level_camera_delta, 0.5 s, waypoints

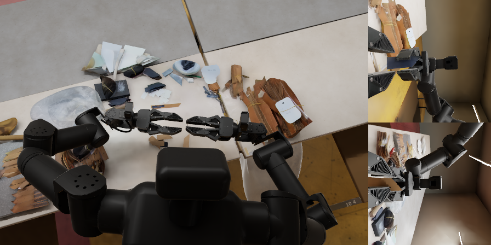R 37 1090 388, -99 0 11, 11 5 99, 21. L 2 1112 392, 99 0 -11, -11 0 -99, 33. Camera 1295, 2 94 34, 100 -2 0

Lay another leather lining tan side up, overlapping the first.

R515532497436502499490 L458506503502500524501
